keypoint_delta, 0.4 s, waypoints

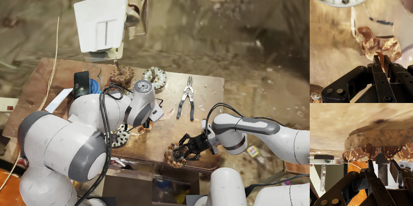R 85 1121 293, -85 45 -27, 30 -1 -95, 33. L -58 1108 457, 0 100 0, 4 0 100, 12. Camera 1170, -2 89 45, 100 2 0

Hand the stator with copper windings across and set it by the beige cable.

R501487501509498468489498531 L491526508499500487501499510
